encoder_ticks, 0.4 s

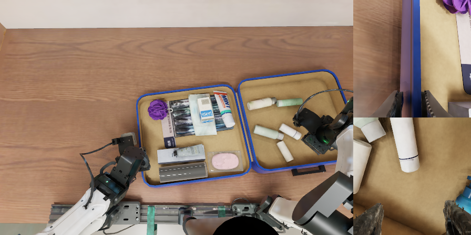R joints -35 85 56 -48 -4 -83, 246 -412 112, 22 -8 -97, 71 -67 21, 55. L joints -35 50 7 -7 -12 -44, 206 160 44, 64 -16 -75, 13 -94 31, 15. Camera 18 16 914, 34 2 -94, 1 -100 -2
1645,3020,2683,1505,2001,1106,55,1654,2619,2129,1964,1908,1552,15

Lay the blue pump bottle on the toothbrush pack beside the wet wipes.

1551,3095,2762,1542,1968,1087,55,1654,2619,2129,1964,1908,1552,8
